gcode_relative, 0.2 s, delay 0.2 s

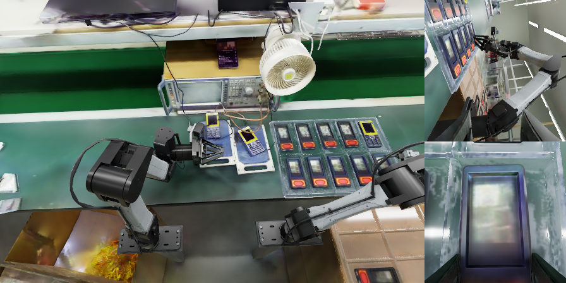R 190 -642 20, 61 3 -79, 2 -100 -2, 54. L 241 -11 153, -1 -100 -4, -16 -4 99, 40. Camera -129 16 842, 51 -1 -86, -4 -100 -2

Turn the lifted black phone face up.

T1 G91 G1 X0.4 Y1.8 Z27.2 A0.0 B0.0 C0.4 S47.2
T2 G91 G1 X0.0 Y0.0 Z0.0 A0.0 B0.0 C0.0 S40.2
